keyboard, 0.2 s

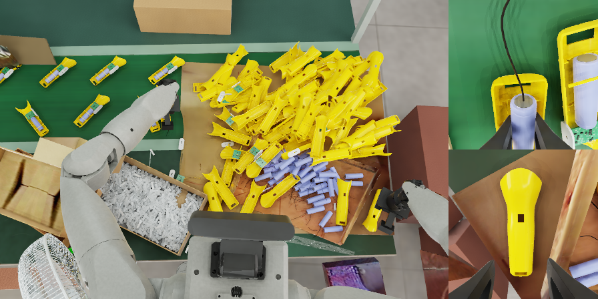R 553 1301 292, 0 100 0, -89 0 46, 45. L -235 1385 703, -20 97 9, -97 -19 -13, 18. Camera 1391, 0 93 36, 100 0 0

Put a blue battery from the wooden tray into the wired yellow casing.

L> f1 x12
